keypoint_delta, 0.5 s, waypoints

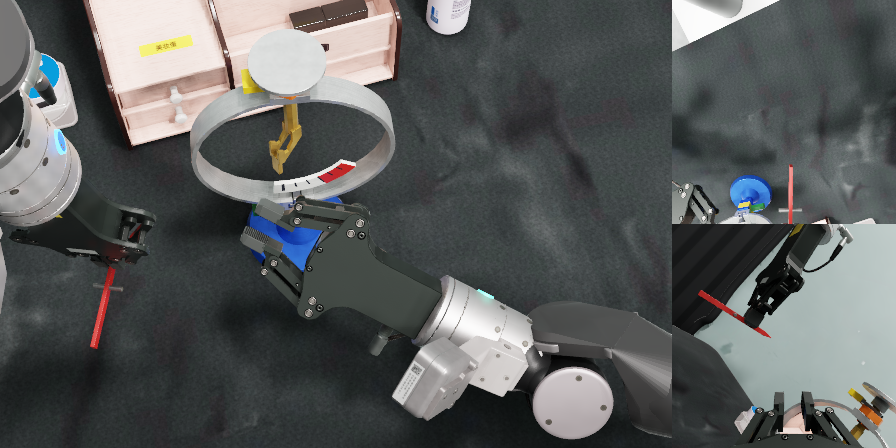R -53 659 330, -88 -30 36, 46 -67 58, 17. L -152 628 292, 12 98 13, -98 9 17, 2. Camera 860, 0 89 45, 100 0 0

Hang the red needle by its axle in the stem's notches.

R482467495487546440462533414 L500500500504499500496500501
